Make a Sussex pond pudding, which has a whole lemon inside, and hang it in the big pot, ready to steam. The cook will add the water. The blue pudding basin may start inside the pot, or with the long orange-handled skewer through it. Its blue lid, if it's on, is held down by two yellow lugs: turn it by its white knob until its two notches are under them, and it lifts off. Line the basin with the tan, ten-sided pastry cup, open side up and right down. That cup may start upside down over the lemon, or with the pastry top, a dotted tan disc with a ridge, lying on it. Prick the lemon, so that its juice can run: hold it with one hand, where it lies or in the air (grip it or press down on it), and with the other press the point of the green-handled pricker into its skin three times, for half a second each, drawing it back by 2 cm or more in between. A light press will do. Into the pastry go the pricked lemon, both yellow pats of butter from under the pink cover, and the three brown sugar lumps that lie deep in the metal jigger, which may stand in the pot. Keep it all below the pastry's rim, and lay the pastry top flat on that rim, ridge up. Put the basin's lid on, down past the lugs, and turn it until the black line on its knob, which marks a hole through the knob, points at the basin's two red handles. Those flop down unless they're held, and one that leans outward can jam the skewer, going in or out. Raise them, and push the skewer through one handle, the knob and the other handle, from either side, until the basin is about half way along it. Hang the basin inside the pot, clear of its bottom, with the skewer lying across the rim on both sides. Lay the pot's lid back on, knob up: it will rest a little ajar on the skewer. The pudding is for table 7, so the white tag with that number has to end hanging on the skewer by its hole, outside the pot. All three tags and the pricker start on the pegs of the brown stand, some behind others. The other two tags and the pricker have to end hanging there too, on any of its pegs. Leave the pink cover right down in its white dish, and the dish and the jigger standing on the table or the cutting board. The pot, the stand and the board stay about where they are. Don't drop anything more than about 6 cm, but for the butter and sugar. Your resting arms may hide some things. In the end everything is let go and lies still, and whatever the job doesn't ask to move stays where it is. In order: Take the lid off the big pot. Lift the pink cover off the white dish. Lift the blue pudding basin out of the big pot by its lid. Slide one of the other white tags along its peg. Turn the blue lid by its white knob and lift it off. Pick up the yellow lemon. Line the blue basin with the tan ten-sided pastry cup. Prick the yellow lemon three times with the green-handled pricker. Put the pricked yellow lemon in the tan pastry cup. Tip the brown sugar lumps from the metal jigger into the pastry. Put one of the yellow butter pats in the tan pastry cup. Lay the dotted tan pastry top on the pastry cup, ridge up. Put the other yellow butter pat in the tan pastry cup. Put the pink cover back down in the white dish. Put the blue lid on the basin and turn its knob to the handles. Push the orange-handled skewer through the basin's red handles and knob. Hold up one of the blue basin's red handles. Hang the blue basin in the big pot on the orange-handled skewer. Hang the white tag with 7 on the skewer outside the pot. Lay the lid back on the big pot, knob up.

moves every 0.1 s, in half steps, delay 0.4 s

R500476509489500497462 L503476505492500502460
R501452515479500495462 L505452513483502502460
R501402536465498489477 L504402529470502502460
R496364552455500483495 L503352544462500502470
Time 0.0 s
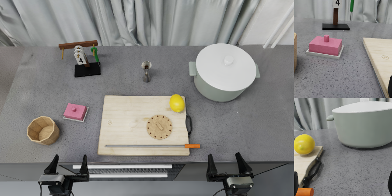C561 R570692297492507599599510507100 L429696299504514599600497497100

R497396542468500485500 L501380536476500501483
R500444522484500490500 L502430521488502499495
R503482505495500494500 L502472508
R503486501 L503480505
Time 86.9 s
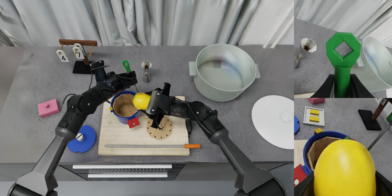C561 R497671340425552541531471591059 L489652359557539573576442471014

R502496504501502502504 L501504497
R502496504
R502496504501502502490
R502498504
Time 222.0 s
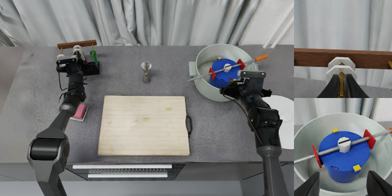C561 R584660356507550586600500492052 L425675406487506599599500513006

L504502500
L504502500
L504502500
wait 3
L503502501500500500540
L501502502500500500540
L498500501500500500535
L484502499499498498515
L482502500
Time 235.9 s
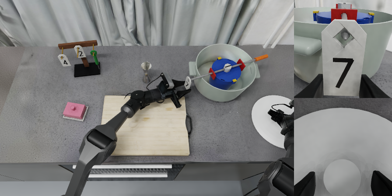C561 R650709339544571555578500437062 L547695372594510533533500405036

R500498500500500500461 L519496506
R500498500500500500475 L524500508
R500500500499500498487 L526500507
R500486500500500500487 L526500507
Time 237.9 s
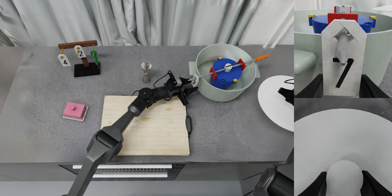C561 R641670347537574557584500445037 L555695375594509532532501405036

R409468581509476495490
R409466581509476495490
R409466581511476494490
R411466580511476494490
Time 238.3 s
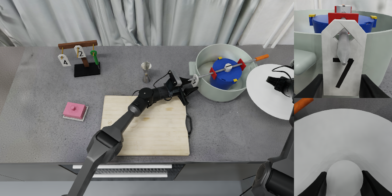C561 R628667356530574560590500455037 L555695375594509532533501405036

R410464579512476496490
R410464579512476496490
R409460577512476496490
R417458566514478497490
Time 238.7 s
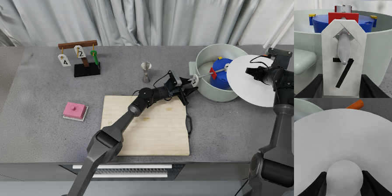C561 R610668372518575564596501472037 L555695375594509532533501405036

R426456557514480497490
R446452539514486497490
R466448525514490497490
R484446508512496498490
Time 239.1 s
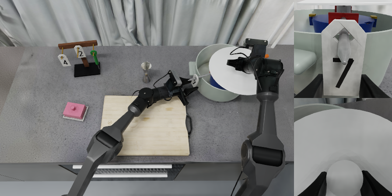C561 R594670385509575565599501486037 L555695375594509532533501405036

R496442500515498499490
R498440496515500499490
R498440496515500499490
R500440496515500499490
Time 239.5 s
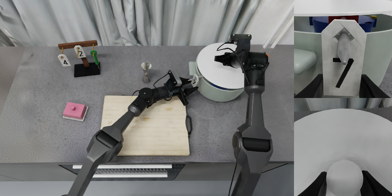C561 R587672391505576565600500492037 L555695375594509532533501405036

R498440496517500498490
R498448496515500499490
R499458498513500500490
R501476502507500501490
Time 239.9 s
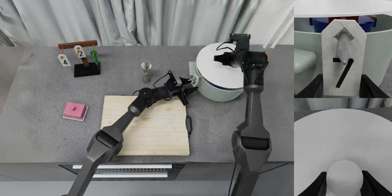C561 R586671391505576565600500493037 L555695375594509532533501405036

R502496504
R502504504
R503510501
R503510501
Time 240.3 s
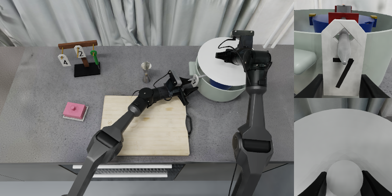C561 R586664391505571570600500493037 L555695375594509532533501405036

R503506501
R504506500
R504504498
hold
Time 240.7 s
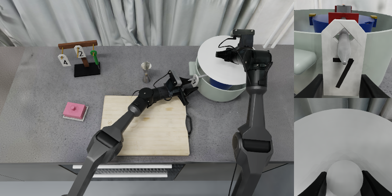C561 R586664391504571571600501493037 L555695375594509532533501405036

hold
hold
hold
hold
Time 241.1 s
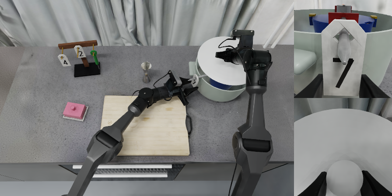C561 R586665391504571570600501493037 L555695375594509532533501405036

R500496500
R500494500
R500496500
R500508500 L500500500498500501519
R501518502 L498500501498500501519
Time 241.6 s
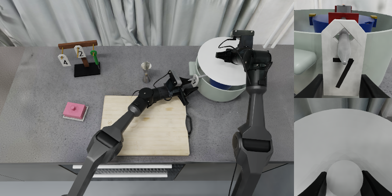C561 R586665391504572570600501493037 L555695375594509532533501405036

R500526504 L477500494500500500511
R500530504 L456500489
R500528504 L433494481
R500524504 L421480474
R498518505 L415462468
